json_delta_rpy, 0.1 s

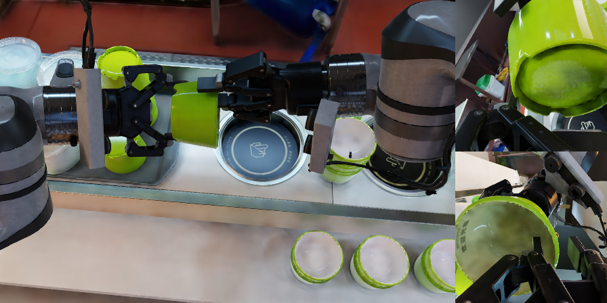R 405 31 502, -3 99 -14, 0 14 99, 36. L 424 71 427, 33 -89 -30, -71 -3 -70, 84. Camera 57 -27 961, 48 4 -88, 8 -100 0

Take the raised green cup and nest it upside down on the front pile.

{"right": {"grip": 0.39}, "left": {"position": {"x": 0.1, "y": 0.7, "z": 1.8}, "rotation": {"roll": 0.0, "pitch": -0.5, "yaw": -0.1}, "grip": 0.51}}
